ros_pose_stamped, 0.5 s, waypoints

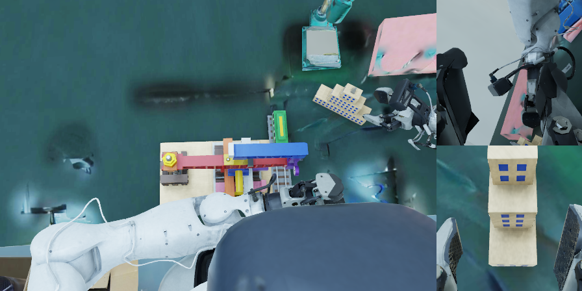R 504 -381 101, 48 72 -50, 84 -55 0, 67. L 255 -197 289, 10 -96 26, -53 -27 -81, 43. Camera 170 52 1050, 26 -2 -97, -7 -100 0
right_pose: {position: {x: 0.5040, y: -0.3808, z: 0.1013}, orientation: {x: -0.762, y: -0.411, z: -0.441, w: 0.238}}
right_gripper: {position: 0.0668}
left_pose: {position: {x: 0.2551, y: -0.1965, z: 0.2895}, orientation: {x: 0.204, y: -0.574, z: 0.770, w: 0.190}}
left_gripper: {position: 0.0426}

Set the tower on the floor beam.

right_pose: {position: {x: 0.5328, y: -0.3400, z: 0.0735}, orientation: {x: -0.761, y: -0.410, z: -0.442, w: 0.237}}
right_gripper: {position: 0.0665}
left_pose: {position: {x: 0.2540, y: -0.1969, z: 0.2880}, orientation: {x: 0.205, y: -0.574, z: 0.769, w: 0.191}}
left_gripper: {position: 0.0429}
